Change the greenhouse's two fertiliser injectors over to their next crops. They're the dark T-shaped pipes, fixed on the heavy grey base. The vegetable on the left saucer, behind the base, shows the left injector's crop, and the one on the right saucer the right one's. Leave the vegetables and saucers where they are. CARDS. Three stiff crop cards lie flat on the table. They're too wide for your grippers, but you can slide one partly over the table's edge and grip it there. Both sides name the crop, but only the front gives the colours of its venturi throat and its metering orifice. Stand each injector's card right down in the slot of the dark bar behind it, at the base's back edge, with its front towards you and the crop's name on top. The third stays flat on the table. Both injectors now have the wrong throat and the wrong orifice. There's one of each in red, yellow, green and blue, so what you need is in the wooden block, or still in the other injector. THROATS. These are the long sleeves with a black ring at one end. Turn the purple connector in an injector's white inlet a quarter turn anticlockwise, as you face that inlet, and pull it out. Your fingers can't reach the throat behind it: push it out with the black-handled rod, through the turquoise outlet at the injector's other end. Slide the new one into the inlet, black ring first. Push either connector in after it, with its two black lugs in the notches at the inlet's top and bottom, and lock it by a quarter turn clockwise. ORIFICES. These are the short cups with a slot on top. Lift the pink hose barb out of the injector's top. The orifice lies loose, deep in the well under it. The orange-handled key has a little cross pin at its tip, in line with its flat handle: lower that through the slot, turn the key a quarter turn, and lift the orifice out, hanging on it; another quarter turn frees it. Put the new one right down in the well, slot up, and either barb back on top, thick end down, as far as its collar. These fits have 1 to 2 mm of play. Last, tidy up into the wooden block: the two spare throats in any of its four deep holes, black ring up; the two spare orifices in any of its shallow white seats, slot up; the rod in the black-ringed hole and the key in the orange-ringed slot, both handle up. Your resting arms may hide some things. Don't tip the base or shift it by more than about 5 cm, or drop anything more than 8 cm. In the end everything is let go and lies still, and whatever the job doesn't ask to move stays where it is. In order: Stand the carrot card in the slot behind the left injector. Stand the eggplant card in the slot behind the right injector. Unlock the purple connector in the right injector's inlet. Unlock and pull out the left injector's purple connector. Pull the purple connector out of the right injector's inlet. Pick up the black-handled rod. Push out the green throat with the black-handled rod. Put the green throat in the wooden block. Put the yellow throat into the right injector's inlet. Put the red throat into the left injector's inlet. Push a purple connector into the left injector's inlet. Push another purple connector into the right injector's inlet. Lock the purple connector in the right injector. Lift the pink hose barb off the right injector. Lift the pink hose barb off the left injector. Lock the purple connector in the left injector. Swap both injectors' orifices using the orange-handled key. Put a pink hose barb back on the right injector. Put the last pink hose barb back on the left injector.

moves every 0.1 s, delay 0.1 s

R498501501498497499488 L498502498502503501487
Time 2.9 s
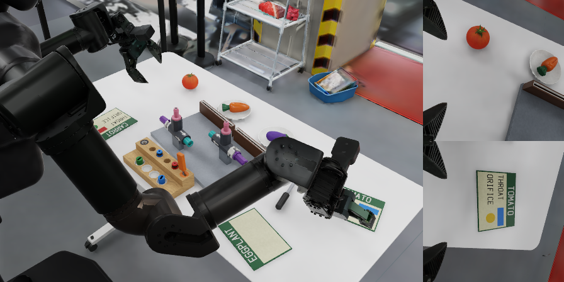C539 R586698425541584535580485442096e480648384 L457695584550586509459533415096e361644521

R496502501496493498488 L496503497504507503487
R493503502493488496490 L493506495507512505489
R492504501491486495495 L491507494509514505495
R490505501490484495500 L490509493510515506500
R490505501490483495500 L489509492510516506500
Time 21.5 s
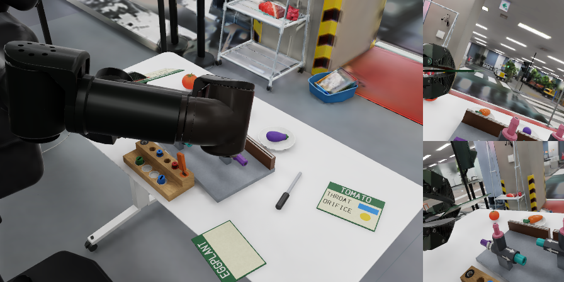C539 R459655498511538592478591465026e511600402 L455666538584503555518593467003e319645497

R492498531501484486500
R494503530501485487500
R499504519501491491500
R500505515501493493500
R499507516500493494500e492481519
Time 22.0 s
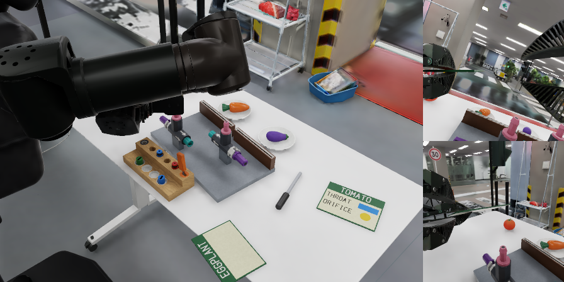C539 R456655509498535594500594465026e509582415 L455666538584503555518593467003e319645497

R500505516501493494500e491482518
R500503513501494494500
R501504509500496495500
R500502505500498497500
R500502505500498498500
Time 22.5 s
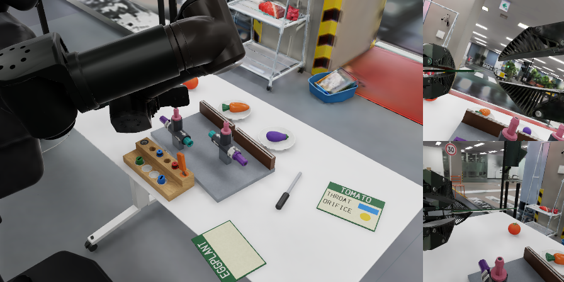C539 R455658515491535593511593466026e506576422 L455666538584503555518593467003e319645497

R500503506500497498500
R501503507500497497500
R501503507500497497500
R500502507500497497500
R501501504
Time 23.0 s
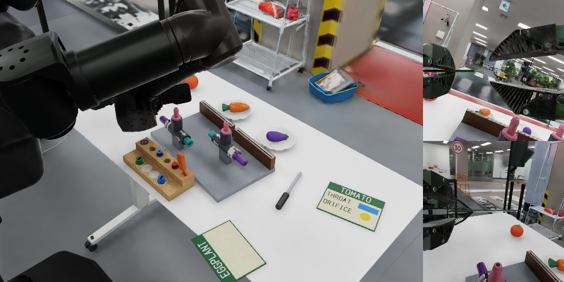C539 R454659518488535593516593467026e505574424 L455666538584503555518593467003e319645497

hold
hold
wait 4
R499503507
R497506515501501500500
R495506517
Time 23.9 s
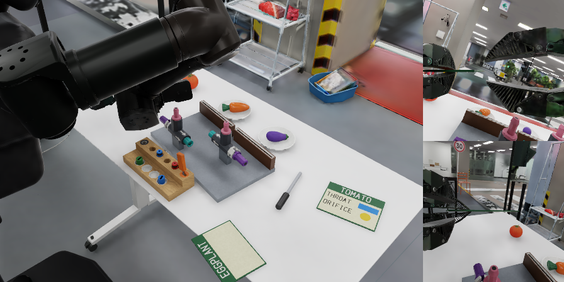C539 R455660522488535593518593468026e504575426 L455666538584503555518593467003e319645497

R495506514
R497504512
R498504509
R498503505
R498502505
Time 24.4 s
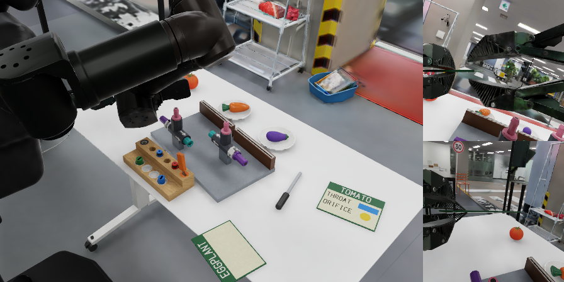C539 R454662527488534593518593468026e502578430 L455666538584503555518593467003e319645497

R498502506
R499503507
R498503507
R498502505
R498501502500500501474
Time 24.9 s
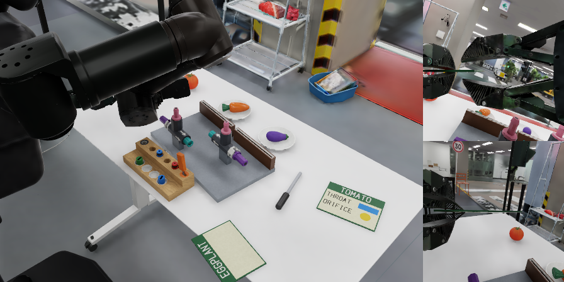C539 R453663530488534593518593468026e501579432 L455666538584503555518593467003e319645497

R499501500499500501474
R500500500499500500483
hold
hold
hold
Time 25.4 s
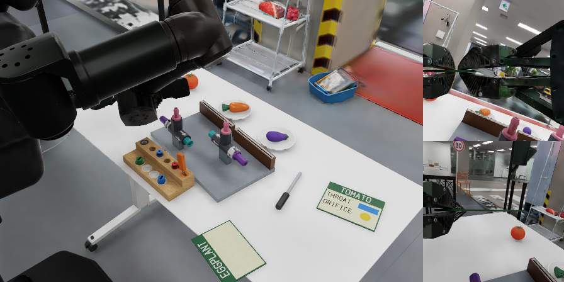C539 R453664530488535593517593467003e501579432 L455666538584503555518593467003e319645497

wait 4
L500500500500500500524
L500500500500500500524
L500500500500500500519
L500500500500500500507
hold
hold
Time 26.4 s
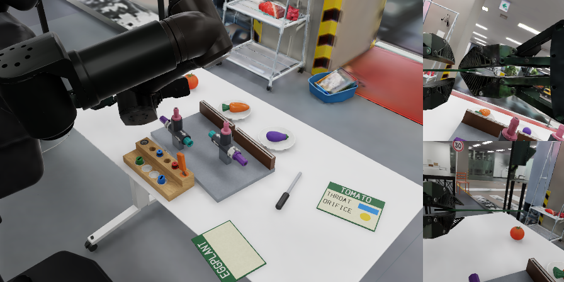C539 R453663530488535593517593467003e501579432 L455666538584503555518593467025e318644497

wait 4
L492500494
L483500488
L474501483
L470501481
L476502484
